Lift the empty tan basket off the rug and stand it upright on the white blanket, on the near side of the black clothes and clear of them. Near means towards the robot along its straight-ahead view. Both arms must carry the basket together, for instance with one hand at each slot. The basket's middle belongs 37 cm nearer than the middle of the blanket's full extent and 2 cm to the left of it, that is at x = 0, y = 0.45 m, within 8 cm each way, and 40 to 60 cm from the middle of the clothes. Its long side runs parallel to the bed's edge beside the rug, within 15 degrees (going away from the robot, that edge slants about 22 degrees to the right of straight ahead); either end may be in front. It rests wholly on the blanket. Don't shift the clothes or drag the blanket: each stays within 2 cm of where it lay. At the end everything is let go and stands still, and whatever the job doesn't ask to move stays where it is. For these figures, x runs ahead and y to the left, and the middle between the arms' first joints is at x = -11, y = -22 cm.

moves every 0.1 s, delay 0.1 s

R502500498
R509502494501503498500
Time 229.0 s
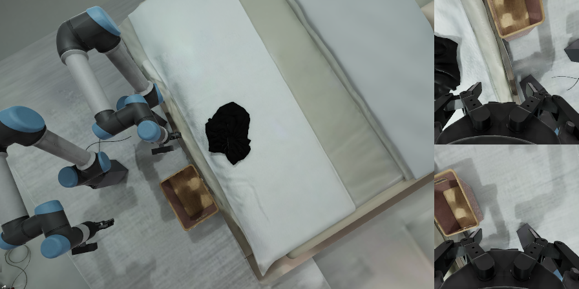C586 R357745172500600497402500481085 L435749274501600501402501481085

R519504487501506497500
R530507479502510495500
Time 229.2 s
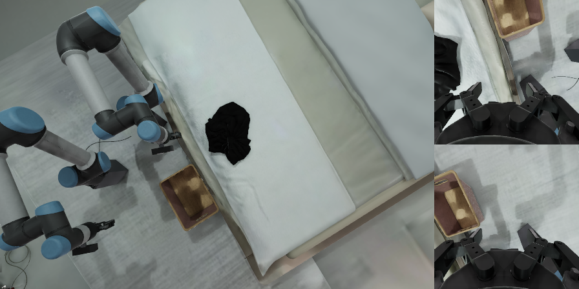C586 R359745170501600498401501483085 L435749274501600501402501481085

R540510473503512494500
R549515468504515492500
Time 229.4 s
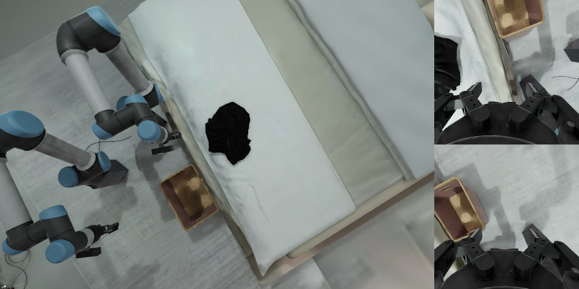C586 R363746168503600498401503488085 L435749274501600501402501481085

R558520465505517491500
R565525462507519490500
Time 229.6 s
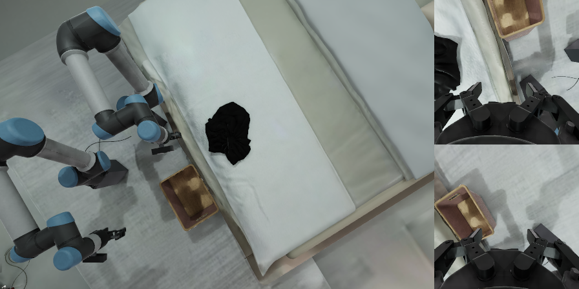C586 R374749160510600500400510499085 L435749274501600501402501481085

R571531462509520490500
R576538463510521490500
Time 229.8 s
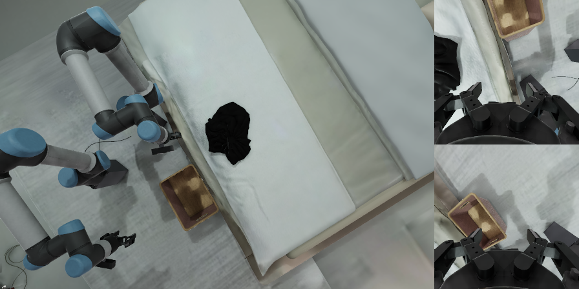C586 R383752155514599502401514509085 L435749274501600501402501481085

R579545466511522491500
R580552470513522491500
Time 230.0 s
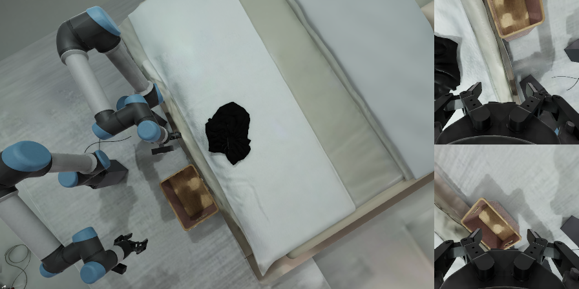C586 R400761147523597507406520526085 L435749274501600501402501481085

R580558475514522491500
R578563481516521492500
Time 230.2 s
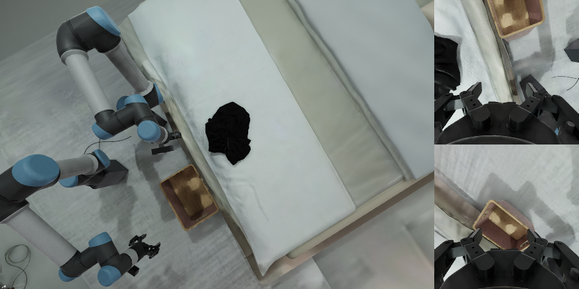C586 R414770141529595511412523541085 L435749274501600501402501481085

R575567487516521493500
R570569493517520494500
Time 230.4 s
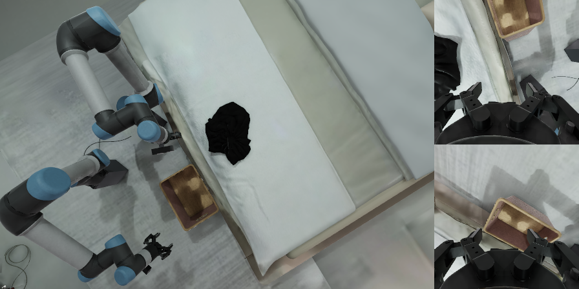C586 R428781138536592515419523554085 L435749274501600501402501481085

R564570499517518495500
R556567504517516496500
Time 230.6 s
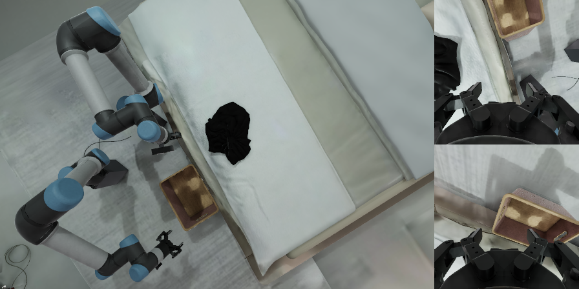C586 R441793137542589520428519566085 L435749274501600501402501481085

R549565508516514497500
R541560511515513498500
